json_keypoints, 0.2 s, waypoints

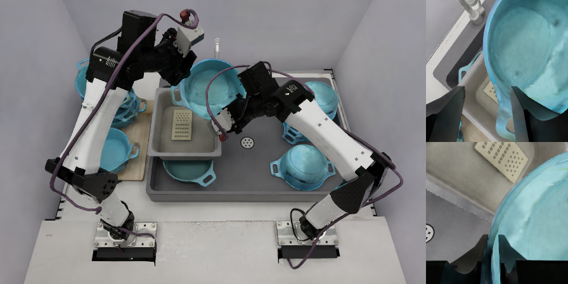R 290 -26 299, 18 65 -74, 63 50 59, 11. L 366 100 427, 62 -58 -52, -77 -59 -26, 46. Camera -190 30 975, 50 -2 -87, -1 -100 2
{"right": {"points": [269.1, -103.6, 388.0, 280.6, -33.8, 289.8, 300.1, -18.4, 307.9]}, "left": {"points": [290.8, 170.5, 488.9, 340.4, 80.9, 418.1, 391.1, 119.9, 435.3]}}

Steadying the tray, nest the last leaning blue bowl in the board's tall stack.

{"right": {"points": [266.6, -99.0, 392.3, 282.5, -27.5, 296.8, 294.3, -16.7, 308.9]}, "left": {"points": [318.3, 151.5, 492.4, 360.3, 52.0, 430.7, 414.4, 84.4, 450.8]}}
